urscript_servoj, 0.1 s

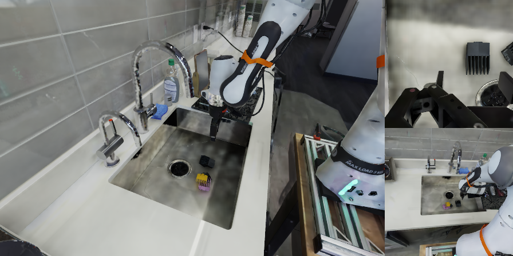R joints -20 25 7 -138 -6 161 -15, 461 -96 152, -4 2 -100, -11 99 3, 72. Camera 337 568 688, 26 -75 -60, -93 -37 5
servoj([-0.3510, 0.4382, 0.1167, -2.4150, -0.1061, 2.8177, -0.2628])
rq_move(46)

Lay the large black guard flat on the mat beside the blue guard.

servoj([-0.2664, 0.4552, 0.0764, -2.4502, -0.1485, 2.8912, -0.1725])
rq_move(48)
